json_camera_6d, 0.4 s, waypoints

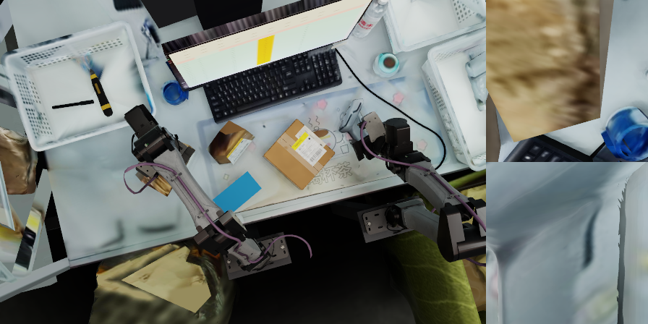R 394 -88 1223, -27 -38 89, 85 -53 3, 89. L -210 -44 1063, -7 -2 100, -81 -58 -6, 89. Camera 1247, 0 -6 -100
{"right": {"position": [0.394, -0.088, 1.223], "rotation": [-0.452, -0.762, -0.464, 0.850, -0.525, 0.035], "gripper": 0.089}, "left": {"position": [-0.210, -0.044, 1.063], "rotation": [-0.578, 0.815, -0.022, -0.813, -0.579, -0.064], "gripper": 0.089}}

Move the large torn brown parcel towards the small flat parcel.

{"right": {"position": [0.402, -0.084, 1.214], "rotation": [-0.449, -0.775, -0.444, 0.865, -0.502, 0.003], "gripper": 0.089}, "left": {"position": [-0.192, -0.008, 1.002], "rotation": [-0.581, 0.813, -0.035, -0.800, -0.579, -0.158], "gripper": 0.090}}
